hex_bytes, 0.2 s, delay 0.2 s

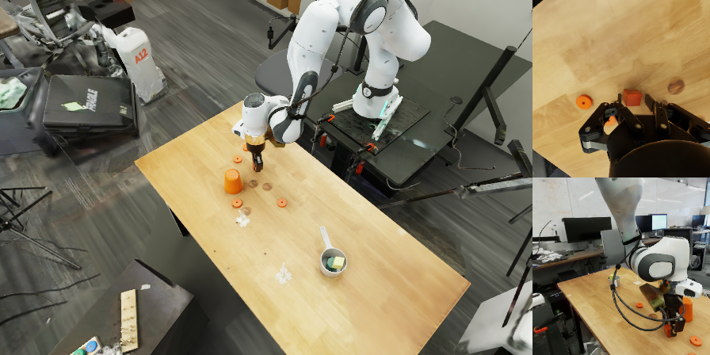R -37 1019 797, 0 100 0, 23 0 -97, 58. Camera 1042, 0 81 58, 100 0 0

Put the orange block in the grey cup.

8027F6800800800800D9D
